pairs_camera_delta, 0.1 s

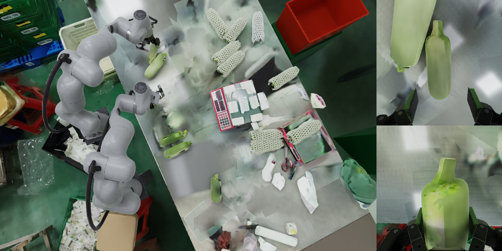R -267 -162 1483, -3 11 99, 46 89 -9, 69. L -264 -572 1513, 0 10 99, -96 -27 3, 81. Camera 1567, 1 -10 -100

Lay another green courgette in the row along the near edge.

R: position x=+7 y=-1 z=-11 rotation rx=+0.5 ry=+1.4 rz=+0.5 grip=-40 | L: position x=+3 y=+2 z=+3 rotation rx=+0.0 ry=-0.3 rz=-0.1 grip=-1
